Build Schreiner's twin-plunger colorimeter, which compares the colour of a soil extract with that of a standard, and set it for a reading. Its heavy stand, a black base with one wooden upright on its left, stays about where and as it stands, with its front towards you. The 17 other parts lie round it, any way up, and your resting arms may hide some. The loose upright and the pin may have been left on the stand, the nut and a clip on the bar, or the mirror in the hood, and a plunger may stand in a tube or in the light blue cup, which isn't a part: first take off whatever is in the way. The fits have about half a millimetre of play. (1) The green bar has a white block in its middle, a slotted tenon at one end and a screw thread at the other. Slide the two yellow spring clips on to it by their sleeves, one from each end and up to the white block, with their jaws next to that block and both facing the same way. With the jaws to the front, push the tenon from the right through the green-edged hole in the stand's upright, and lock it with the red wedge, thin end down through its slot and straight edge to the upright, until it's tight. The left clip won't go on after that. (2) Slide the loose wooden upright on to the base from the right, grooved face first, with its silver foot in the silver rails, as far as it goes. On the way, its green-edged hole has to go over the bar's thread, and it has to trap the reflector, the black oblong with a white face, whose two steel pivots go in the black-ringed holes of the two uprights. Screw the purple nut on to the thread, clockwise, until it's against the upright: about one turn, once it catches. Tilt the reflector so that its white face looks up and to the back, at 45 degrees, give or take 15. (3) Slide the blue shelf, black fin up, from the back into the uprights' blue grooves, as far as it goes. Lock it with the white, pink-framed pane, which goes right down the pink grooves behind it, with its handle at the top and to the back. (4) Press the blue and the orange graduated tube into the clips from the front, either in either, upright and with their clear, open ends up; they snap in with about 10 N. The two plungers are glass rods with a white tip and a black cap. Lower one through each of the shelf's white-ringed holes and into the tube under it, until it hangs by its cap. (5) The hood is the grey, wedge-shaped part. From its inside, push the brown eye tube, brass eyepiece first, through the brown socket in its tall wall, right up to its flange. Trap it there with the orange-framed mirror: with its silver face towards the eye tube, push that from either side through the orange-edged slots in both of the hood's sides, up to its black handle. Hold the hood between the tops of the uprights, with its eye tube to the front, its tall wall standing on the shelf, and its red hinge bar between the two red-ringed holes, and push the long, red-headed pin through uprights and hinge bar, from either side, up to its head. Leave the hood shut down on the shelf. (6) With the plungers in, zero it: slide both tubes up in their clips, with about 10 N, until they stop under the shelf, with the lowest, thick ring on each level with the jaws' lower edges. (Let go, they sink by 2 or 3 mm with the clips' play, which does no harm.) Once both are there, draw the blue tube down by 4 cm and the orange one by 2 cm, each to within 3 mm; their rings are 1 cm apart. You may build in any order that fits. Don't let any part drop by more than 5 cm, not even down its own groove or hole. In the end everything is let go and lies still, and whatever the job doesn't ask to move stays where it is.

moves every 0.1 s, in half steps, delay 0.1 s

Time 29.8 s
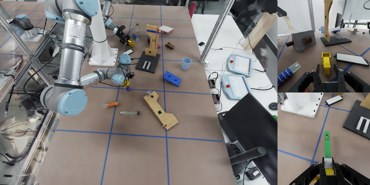C555 R476732447495597525598499521027 L481744586572550451444500417055

L531520479
L521512488
L512506493
L507504497
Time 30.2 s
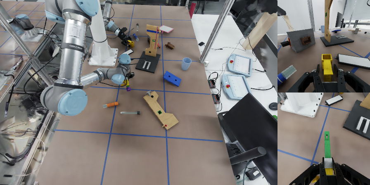C555 R476732447495597525598499521027 L485747584572550451444500417055

L504502499
hold
hold
hold
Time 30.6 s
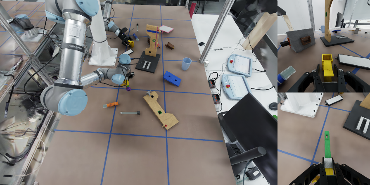C555 R476732447495597525598499521027 L485747583572550451444500417055

hold
L500498500500500500460
L500500500500500500460
L500500500500500500460
hold
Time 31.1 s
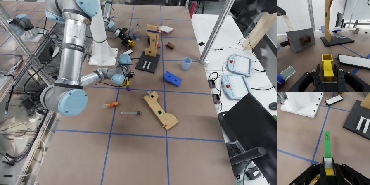C555 R476732447495597525598499521027 L485747583572550451444500417048

L500500500500500500460
L500500500500500500467
L500500500500500500467
L500500500500500500467
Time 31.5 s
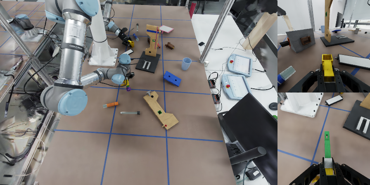C555 R476732447495597525598499521027 L485747583572550451444500417033

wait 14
L500490500
L500480500
L500460500
L498444501
L498430501
L498422501
